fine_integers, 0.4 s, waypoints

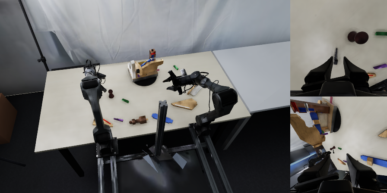R 265 -131 194, 47 61 -63, -53 -37 -76, 46. L 383 318 68, -3 -4 -100, -65 -76 5, 28. Camera -560 166 1146, 62 -12 -78, -18 -98 0
26517,-13084,19378,-20616,9401,-2434,4625,38307,31839,6818,29044,-10667,-182,2787

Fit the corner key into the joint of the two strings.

26508,-13088,19370,-20615,9409,-2431,4654,38493,32235,5741,29211,-10643,-329,2702
